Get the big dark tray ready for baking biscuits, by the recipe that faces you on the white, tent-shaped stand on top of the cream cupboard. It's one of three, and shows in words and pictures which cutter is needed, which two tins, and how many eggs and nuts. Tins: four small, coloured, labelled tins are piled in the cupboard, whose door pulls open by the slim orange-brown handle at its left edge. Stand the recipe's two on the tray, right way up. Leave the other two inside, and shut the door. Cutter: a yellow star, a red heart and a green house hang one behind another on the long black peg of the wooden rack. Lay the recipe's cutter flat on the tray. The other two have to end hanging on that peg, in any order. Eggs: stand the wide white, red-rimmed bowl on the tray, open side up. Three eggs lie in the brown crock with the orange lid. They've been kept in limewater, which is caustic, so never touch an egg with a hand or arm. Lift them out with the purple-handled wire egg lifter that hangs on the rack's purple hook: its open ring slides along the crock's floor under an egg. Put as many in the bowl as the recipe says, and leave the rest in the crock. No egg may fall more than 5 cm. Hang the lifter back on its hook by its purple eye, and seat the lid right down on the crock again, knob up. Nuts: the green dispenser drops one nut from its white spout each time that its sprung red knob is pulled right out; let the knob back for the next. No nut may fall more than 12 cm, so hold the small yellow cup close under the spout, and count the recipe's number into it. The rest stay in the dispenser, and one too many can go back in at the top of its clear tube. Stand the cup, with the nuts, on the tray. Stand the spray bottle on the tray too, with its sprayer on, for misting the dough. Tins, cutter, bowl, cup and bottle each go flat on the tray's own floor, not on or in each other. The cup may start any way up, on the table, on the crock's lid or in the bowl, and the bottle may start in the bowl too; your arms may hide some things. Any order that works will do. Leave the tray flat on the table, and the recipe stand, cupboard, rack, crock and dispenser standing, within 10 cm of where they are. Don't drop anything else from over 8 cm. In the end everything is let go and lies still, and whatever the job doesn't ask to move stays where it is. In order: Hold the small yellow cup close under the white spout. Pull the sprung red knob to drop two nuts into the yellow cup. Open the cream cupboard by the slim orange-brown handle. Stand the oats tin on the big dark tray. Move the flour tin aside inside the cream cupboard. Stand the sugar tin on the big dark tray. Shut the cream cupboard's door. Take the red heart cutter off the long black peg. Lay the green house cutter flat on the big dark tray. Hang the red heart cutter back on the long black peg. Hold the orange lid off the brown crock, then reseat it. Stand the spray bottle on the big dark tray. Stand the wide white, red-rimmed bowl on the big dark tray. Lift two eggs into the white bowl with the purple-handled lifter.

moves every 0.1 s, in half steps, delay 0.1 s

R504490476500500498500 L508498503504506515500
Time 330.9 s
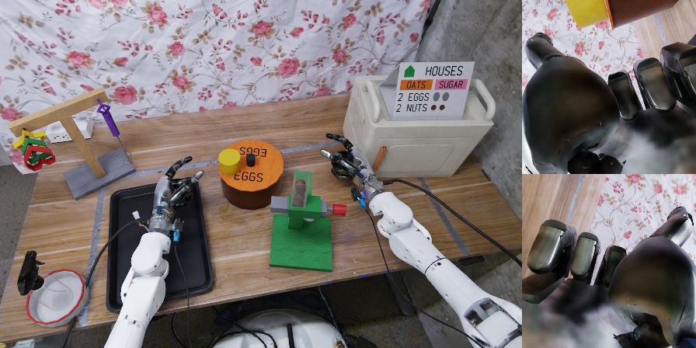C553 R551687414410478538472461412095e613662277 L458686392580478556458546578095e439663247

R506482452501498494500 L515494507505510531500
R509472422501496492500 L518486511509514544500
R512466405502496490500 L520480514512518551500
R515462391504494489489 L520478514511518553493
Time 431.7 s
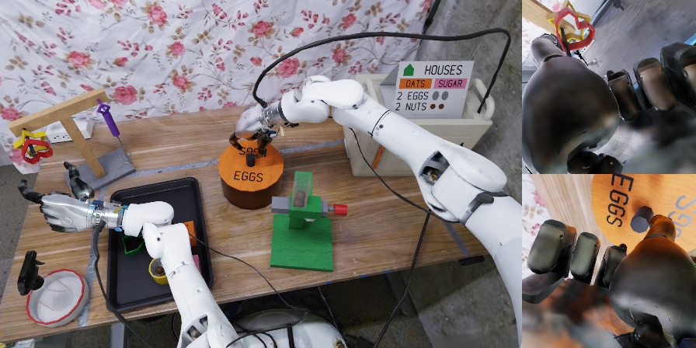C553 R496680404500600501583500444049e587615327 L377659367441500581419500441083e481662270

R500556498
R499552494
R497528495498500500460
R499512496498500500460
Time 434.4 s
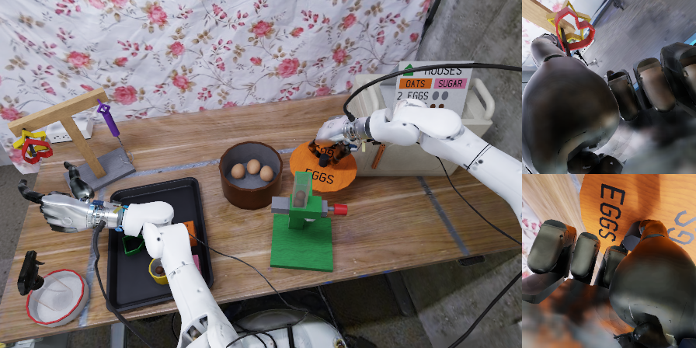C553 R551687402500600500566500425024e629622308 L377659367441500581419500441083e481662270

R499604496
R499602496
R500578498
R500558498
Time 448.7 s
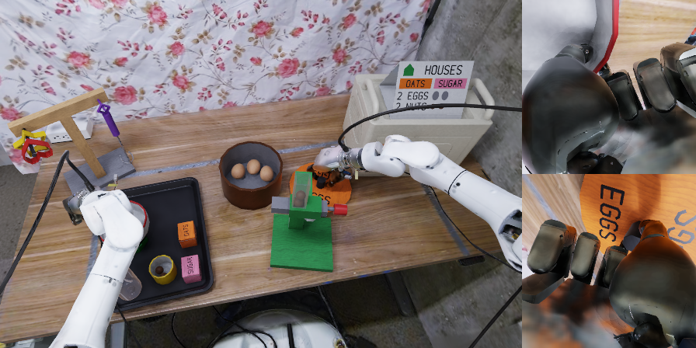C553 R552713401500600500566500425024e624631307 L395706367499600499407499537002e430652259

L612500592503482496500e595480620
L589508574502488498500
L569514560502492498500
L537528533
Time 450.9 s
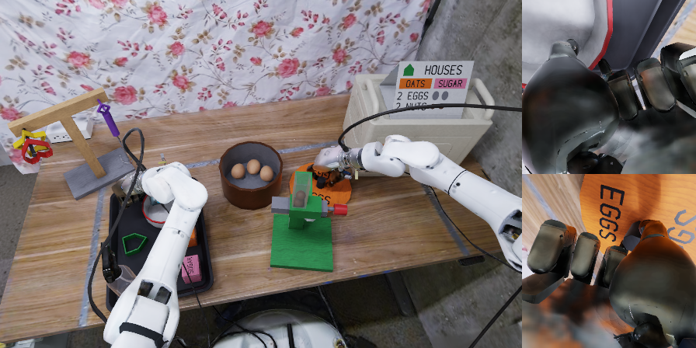C553 R552713401500600500566500425024e624631307 L416710384501600501403501524034e452651281

L463394536543494495507
L457404539552494491507
L457410539557492489509e519538461
L459412538557492489507e536538468
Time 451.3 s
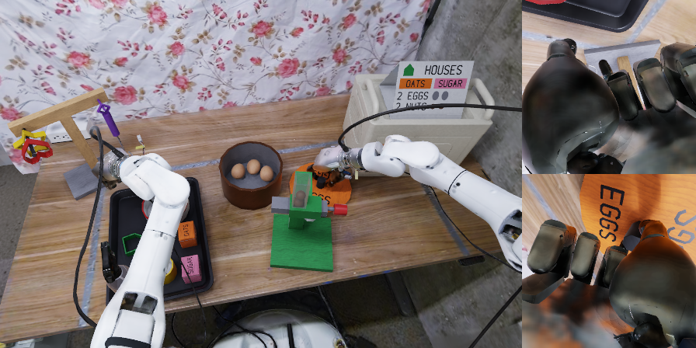C553 R552713401500600500566500425024e624631307 L409688393504594533402497520041e448653277

L471420538555492485507
L469420537555492485505
L467420537553492489500
L470426535548494490500
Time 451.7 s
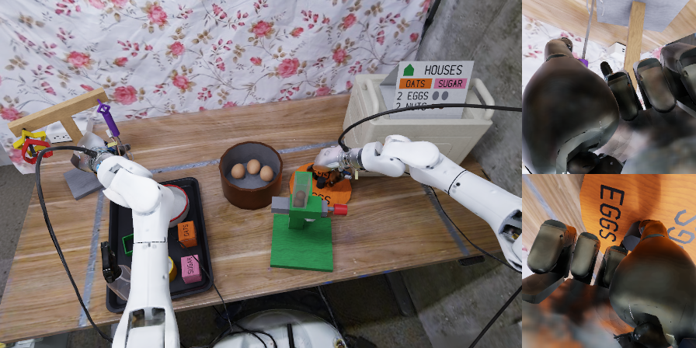C553 R552713401500600500566500425024e624631307 L401669402508573568401498514048e455659273

L479444527538496490500
L482458519528496493500
L492482511513498496500
L497494504
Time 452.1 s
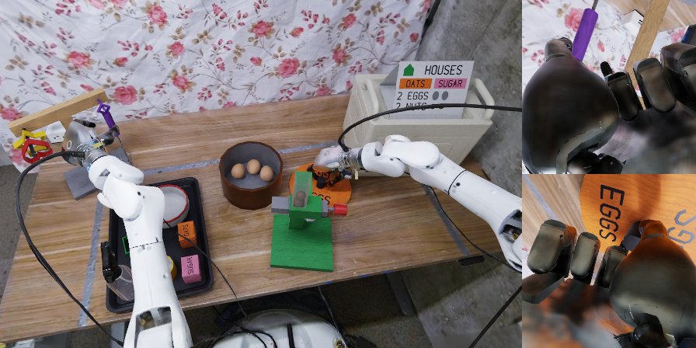C553 R552713401500600500566500425024e624631307 L397659407509554584401500511048e459659273

L500494502
L498492502
L498492502
L498494502
L498494502
L500494502
L500494502
L500494502
L500494502
L500494502
L500496500
hold
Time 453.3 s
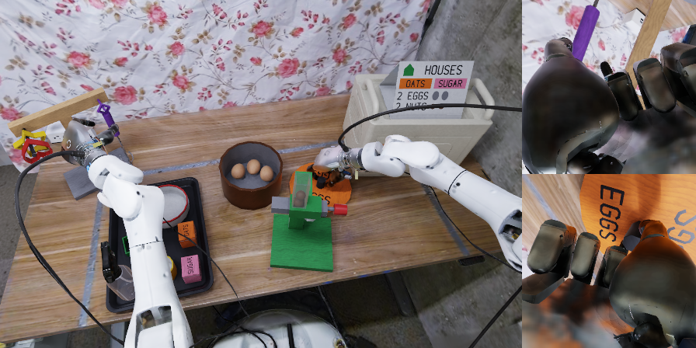C553 R552713401500600500566500425024e624631307 L397659407509553584401500511048e460659274

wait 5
L500514522
L502528545
L507530552
L506524550
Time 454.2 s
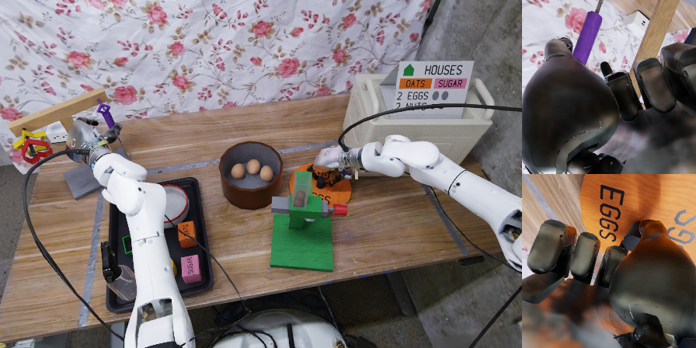C553 R552713401500600500566500425024e624631307 L397662412509553584401500511048e460657276

L501510529502500500460
L500500512500500500460
L500496502500500500478
L500498502500500500486
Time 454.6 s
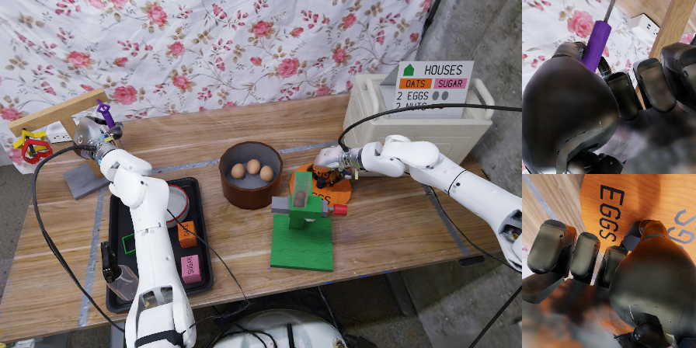C553 R552713401500600500566500425024e624631307 L398665417509553584401500511017e460654280

L498498500500500500486
L498498500500500500486
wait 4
L498492500
L498488500
L505486493
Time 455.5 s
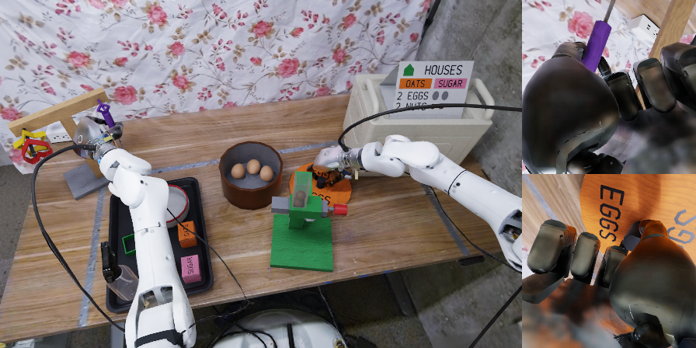C553 R552713401500600500566500425024e624631307 L398664417509553584401501511017e460654280

L513490484
L522496475
L525502472
L528498464
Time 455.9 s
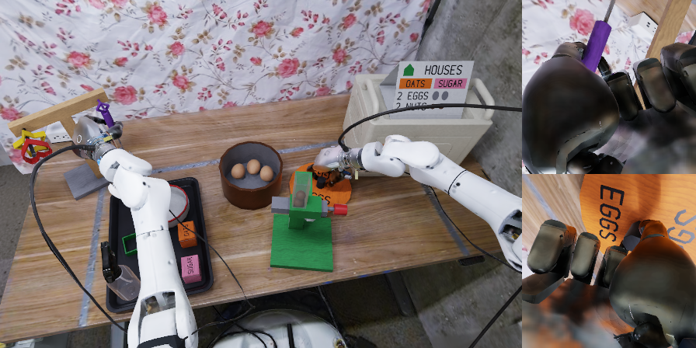C553 R552713401500600500566500425024e624631307 L400661414509553584401500511017e462657278

L534496457
L560492447500506500490
L583490441500512500490
L609486456498524500490
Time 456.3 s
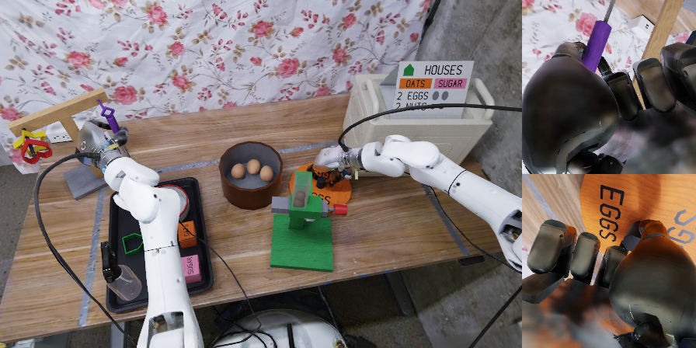C553 R552713401500600500566500425024e624631307 L408658405511553584401500513017e464662270

L624486473498534500490
L625480479498538502490
L623480478498538502490e473514459
L623478480500538502490e471510467
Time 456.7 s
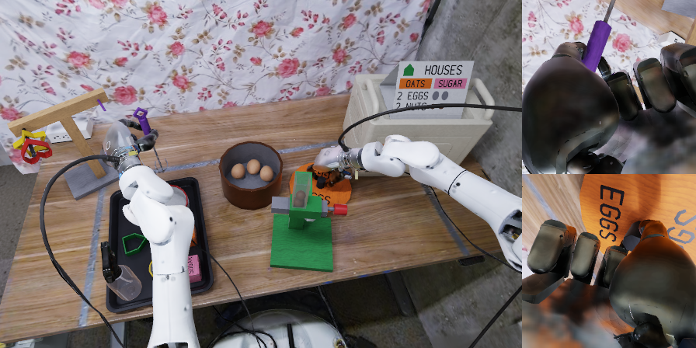C553 R552713401500600500566500425024e624631307 L433653400531553579407501536017e465667260

L621476480498538502490
L621476480498538502490
L625472483500538502490
L622474484500536502490
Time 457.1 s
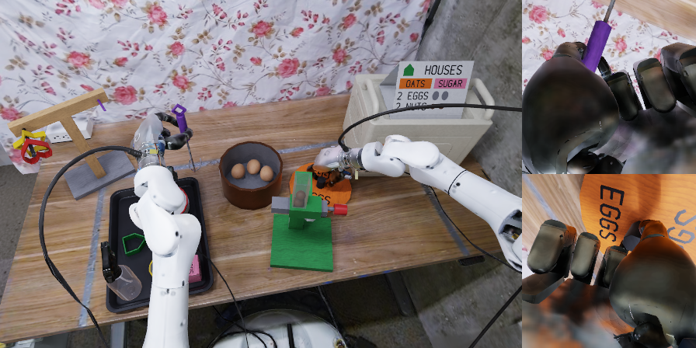C553 R552713401500600500566500425024e624631307 L458648396551554567420502559017e460668256

L620476484500536500490
L593498488500528500490
L566524493500520502490
L533572496500510502490
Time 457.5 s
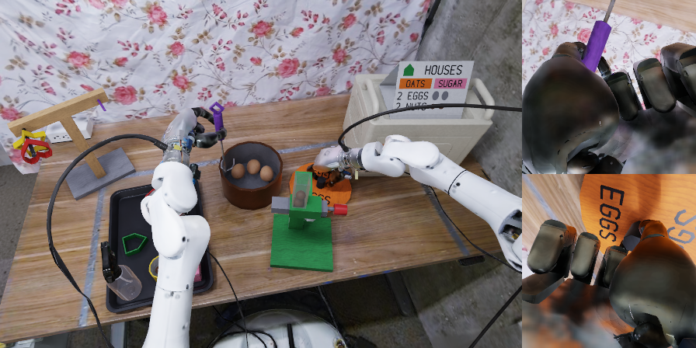C553 R552713401500600500566500425024e624631307 L479645394564554554435502576017e460668255

L511608496
L499622494
L501616494e497510461
L503590494e495506473
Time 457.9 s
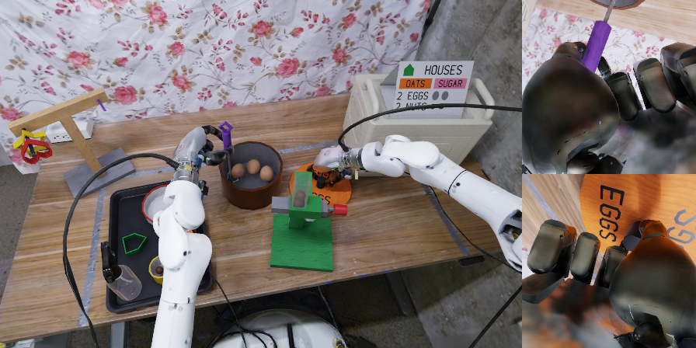C553 R552713401500600500566500425024e624631307 L481662394565554553437500577017e461670249

L501572494
L503538496
L503518496
L502504498
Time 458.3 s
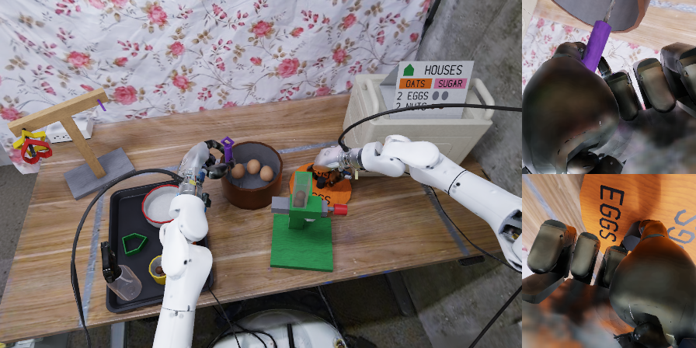C553 R552713401500600500566500425024e624631307 L481673393565555552437501577017e460671245

hold
L502504498
hold
hold
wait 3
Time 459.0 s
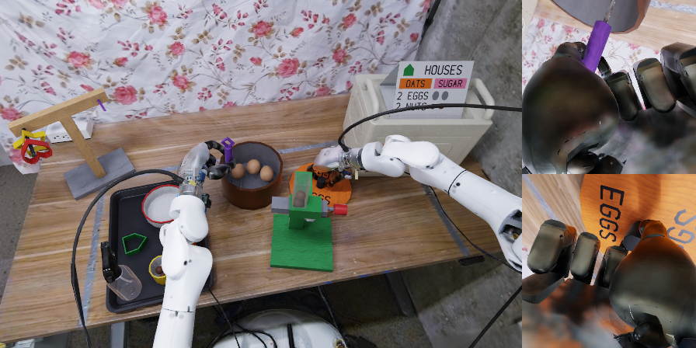C553 R552713401500600500566500425024e624631307 L482673393565555552437501578017e460671245

L500502500
L500504500
L500506500
L500506500
L500504500
L500504500
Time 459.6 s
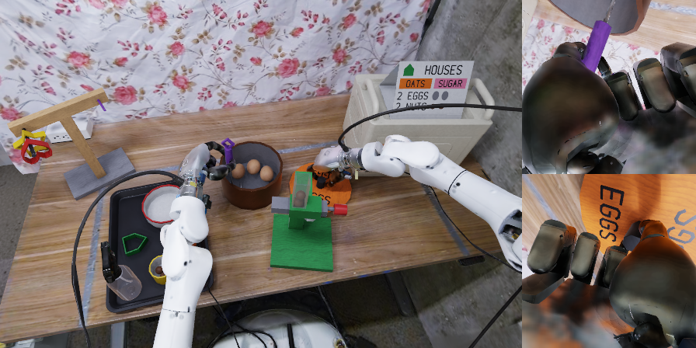C553 R552713401500600500566500425024e624631307 L482674393565555552437501578017e460671245

L500504500
L500506500
L500506500
L500506500
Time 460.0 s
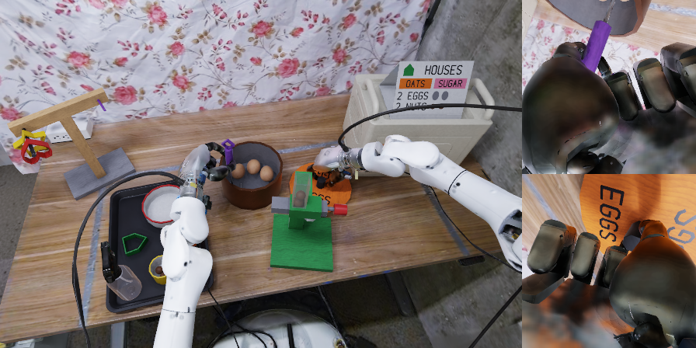C553 R552713401500600500566500425024e624631307 L482675393565555552437501578017e460671245

L500506500
L498508500
L498510500
L500500500
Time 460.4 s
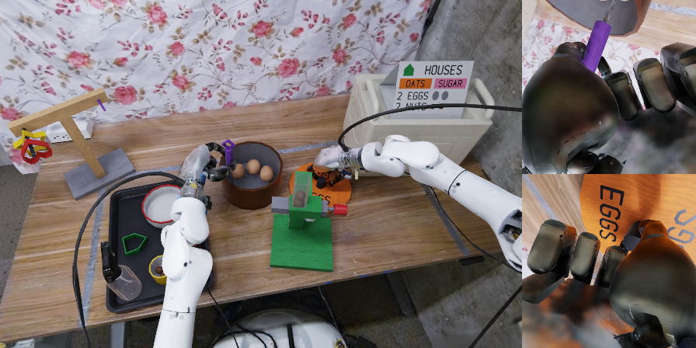C553 R552713401500600500566500425024e624631307 L482675393565554553437501578017e460671245

hold
hold
hold
L501500508
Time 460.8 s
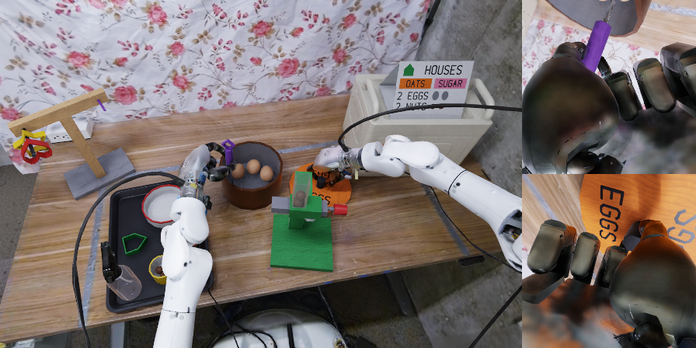C553 R552713401500600500566500425024e624631307 L482675393565555552437501578017e460671245

L501500516
L505500531
L507500540
L509500544
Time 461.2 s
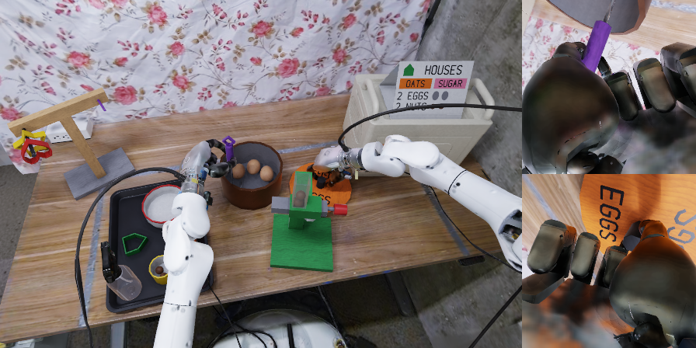C553 R552713401500600500566500425024e624631307 L482675397565555552437501577017e461670249

L508500546
L507500542
L506500536
L502492511508500499490
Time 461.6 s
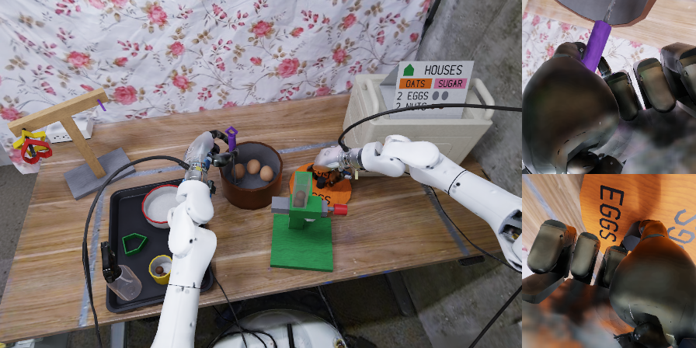C553 R552713401500600500566500425024e624631307 L483675405565555552437501577017e461668255

L500482486514500498490
L498458475515500496490
L494434475511500498490
L494402485508500499490
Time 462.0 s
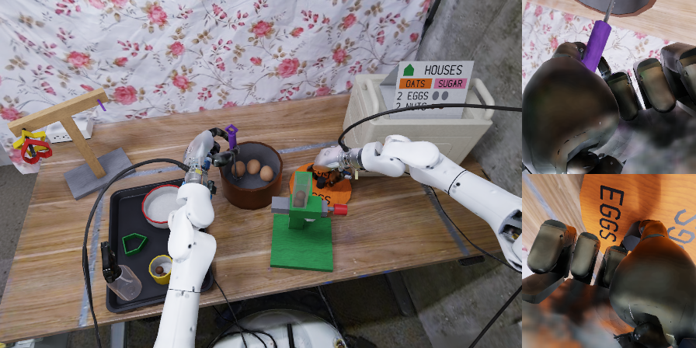C553 R552713401500600500566500425024e624631307 L484670403566550556437496578017e462669254

L495384491
L496382497
L498384500e480484535
L500430500e482488523
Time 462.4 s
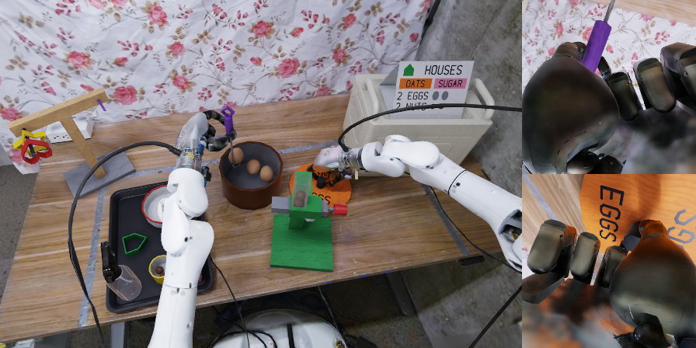C553 R552713401500600500566500425024e624631307 L483651401566549557437496577017e461668256

L500466502
L500492502
L502494500
L500494500
L500494500
L500494502
L500494502
L500494500
L500492500
L500492500
L500492500
L500494502
L500494502
L500494500
L500496500
L500496500
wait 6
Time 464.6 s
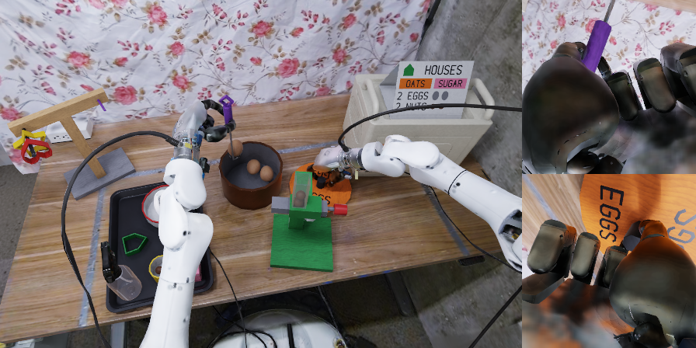C553 R552713401500600500566500425024e624631307 L483645401566548558437494577017e459667258

hold
L483500493500498500490
L466504484500494500490
L444512474498488500490
L431520466498484500490
L418524460498478500490
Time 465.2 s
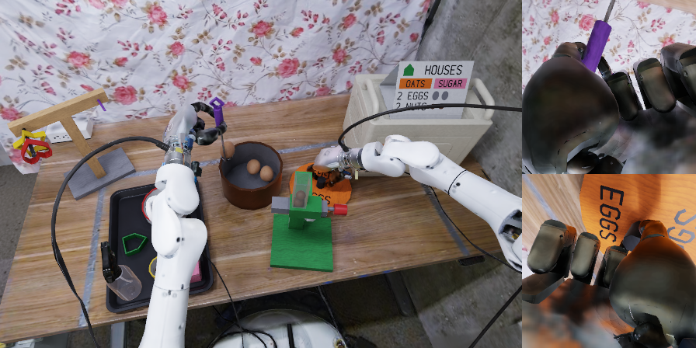C553 R552713401500600500566500425024e624631307 L476644398563548561433494574017e458668254

L410530454496476499490
L409534450496476497490
L407534450498474500490
L407538450498472500490
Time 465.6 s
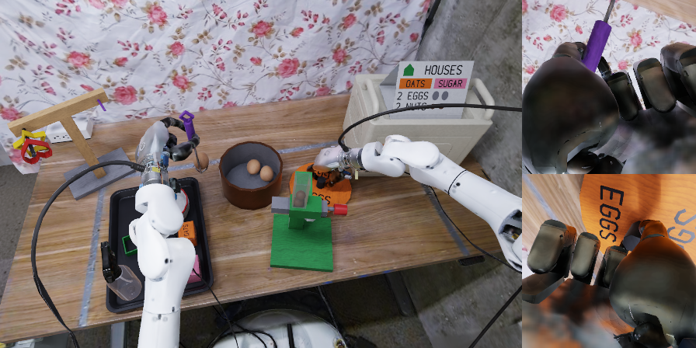C553 R552713401500600500566500425024e624631307 L458648389552548571421494562017e458670245

L411538450496472497490
L413538453496472497490
L414534455498472498490
L433544464496478497490e505504468
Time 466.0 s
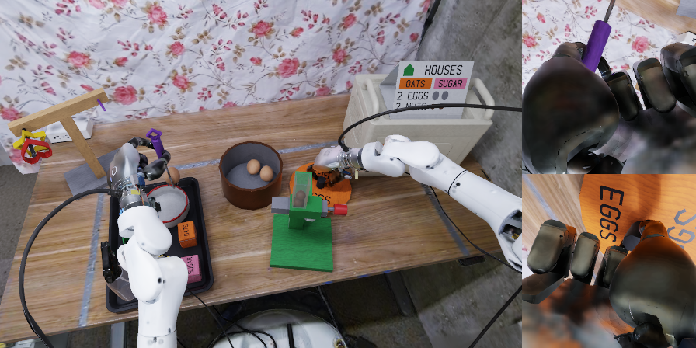C553 R552713401500600500566500425024e624631307 L439653381537548580411495545017e460672236

L449554475494484497490e504502474
L473566489492492499490
L488574500492496499490
L496564510490500496490
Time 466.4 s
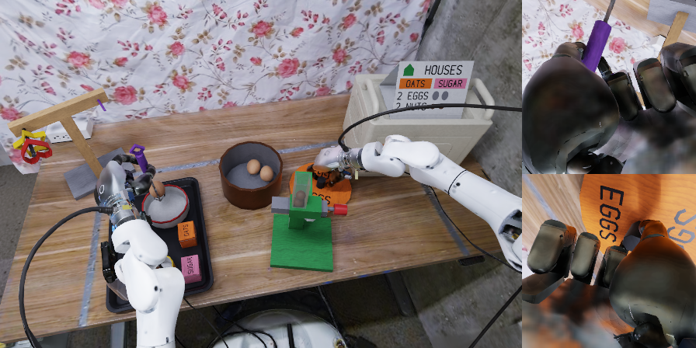C553 R552713401500600500566500425024e624631307 L430663377530549582407496536017e461672233

L493550515489500496490
L491532519489500496490
L490522521489500496490
L493510515492500497490
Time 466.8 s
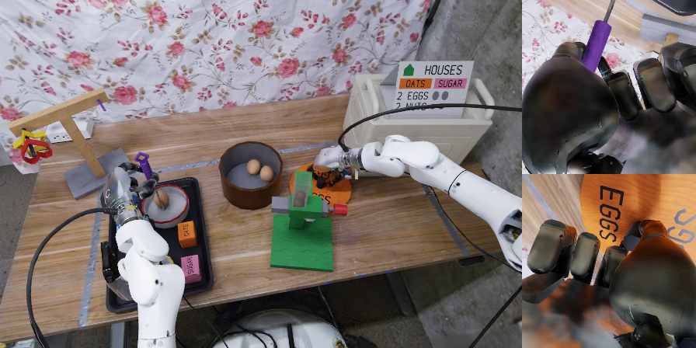C553 R552713401500600500566500425024e624631307 L429673380532555577407502536017e461672235

L497500508
hold
hold
hold
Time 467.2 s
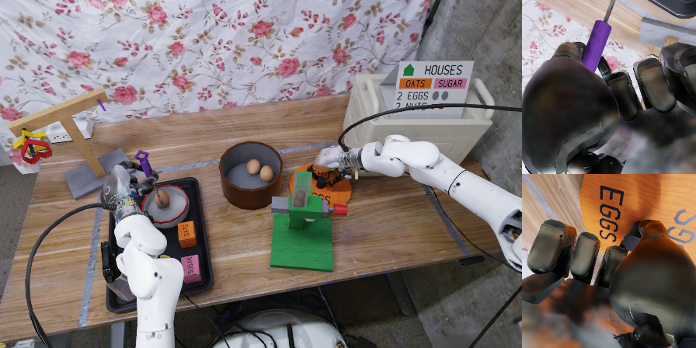C553 R552713401500600500566500425024e624631307 L429673381532556576407504536017e460672237

hold
L500504500
L500506500
L500506500
L502506500
L502506498
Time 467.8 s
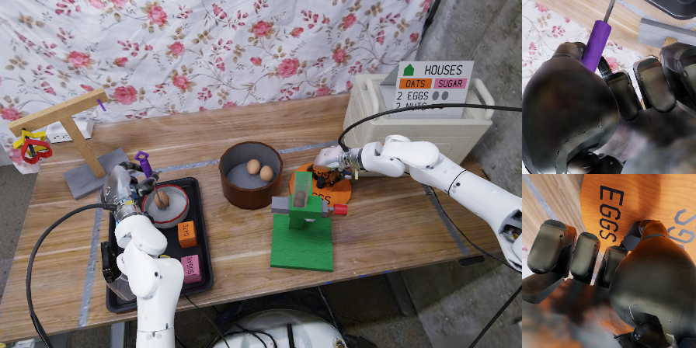C553 R552713401500600500566500425024e624631307 L429674381532556576407504536017e460672237

L502508498
L500508498
L500510498
L500508498
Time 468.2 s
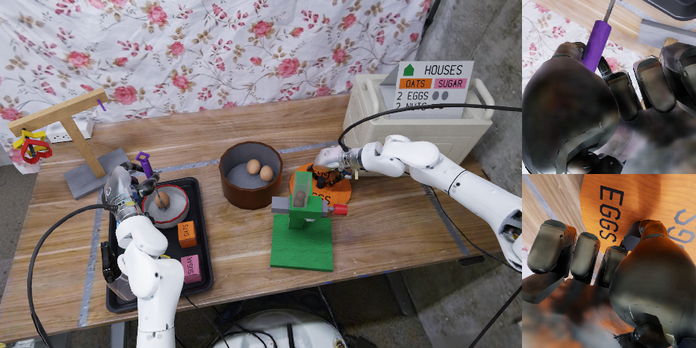C553 R552713401500600500566500425024e624631307 L429674381532556576407504536017e460672237

L500510498
L500510498
L500510498
L500512498
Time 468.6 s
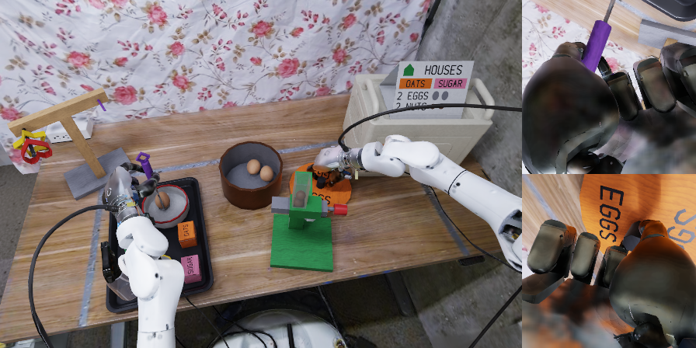C553 R552713401500600500566500425024e624631307 L429675381532556576407503536017e460672237

L500512498
L500500500500500500490
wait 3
L501504494
L504506490
L511506471
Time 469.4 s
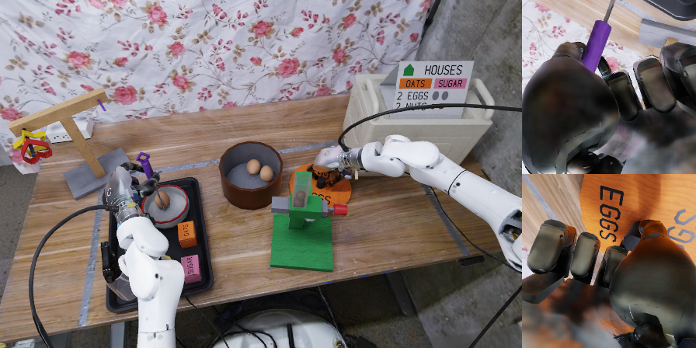C553 R552713401500600500566500425024e624631307 L429675381532556577407503536017e460672236

L515504458
L515506460
L514508468
L513506472
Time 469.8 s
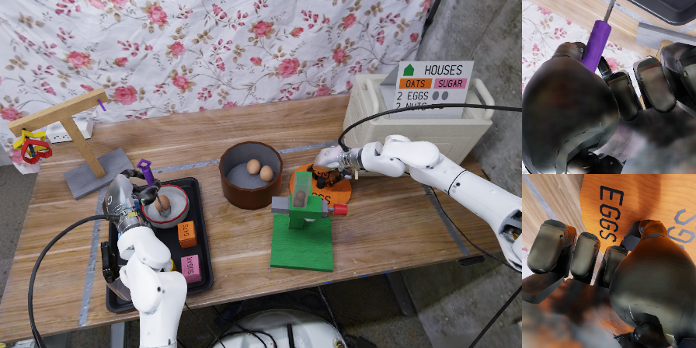C553 R552713401500600500566500425024e624631307 L431675375532556577407503536017e462673230

L510506475
L509506481
L507506483
L507504483
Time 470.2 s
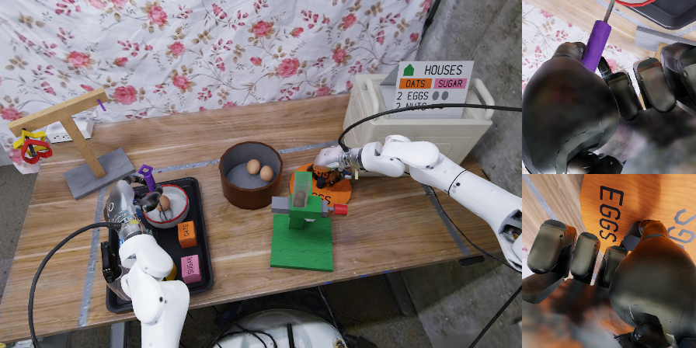C553 R552713401500600500566500425024e624631307 L433675371532556577407503536017e463673226

L504504487
L503500492
L503494496
L502496498
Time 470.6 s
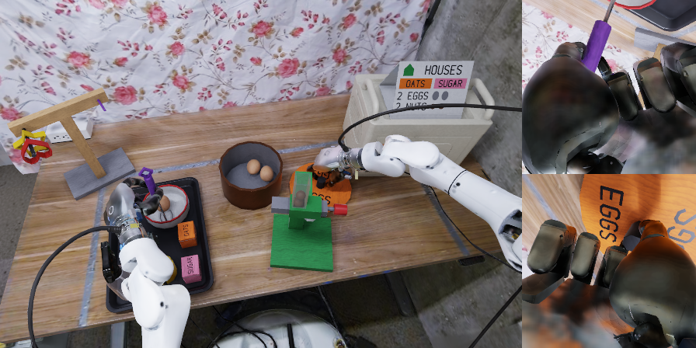C553 R552713401500600500566500425024e624631307 L433675369532556577407503536017e463673225

hold
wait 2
L500484498
L500470498
L502436502
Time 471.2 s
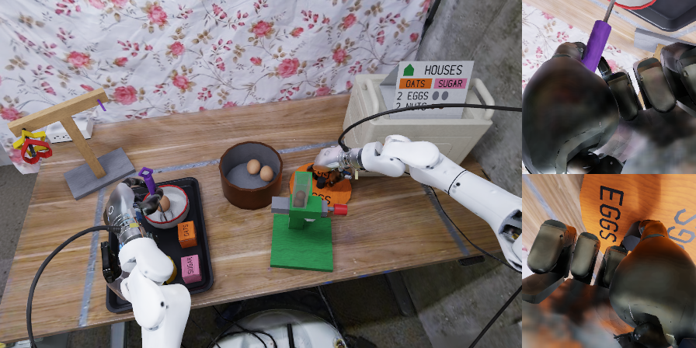C553 R552713401500600500566500425024e624631307 L434673368532556576407504536017e462673225

L503414505
L537410522504512501490
L567422538506520503490
L593440548504528503490
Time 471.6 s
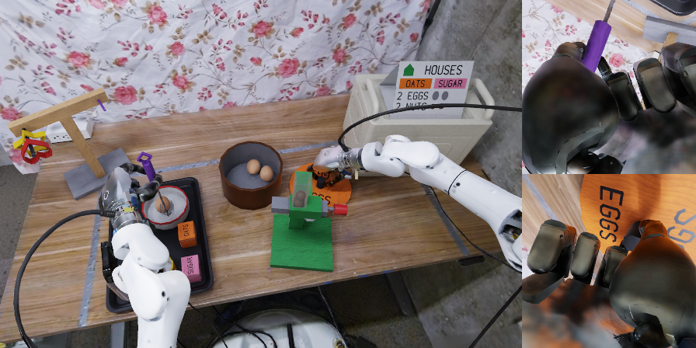C553 R552713401500600500566500425024e624631307 L438660371536556574409504541017e458672232

L604448554504532503490
L610450557504532503490
L612452560504532501490
L613454562506530501490
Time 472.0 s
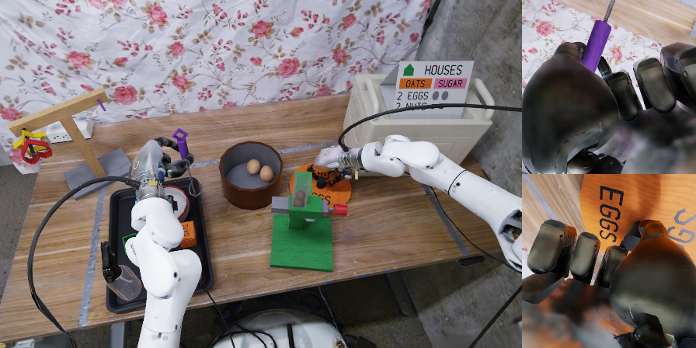C553 R552713401500600500566500425024e624631307 L460652381551556566420503560017e455670243

L609458561504528501490
L614466560502526498490e503478576
L614468560504522501490e511476577
L589494548504514501490
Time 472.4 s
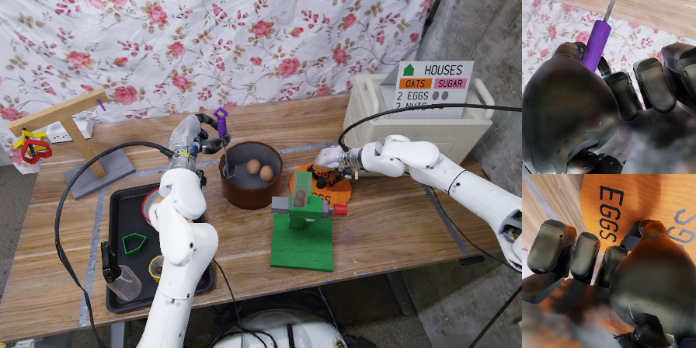C553 R552713401500600500566500425024e624631307 L482646392563555555433503574017e455667255

L571518536502510500490
L537568519
L515598507
L500616498
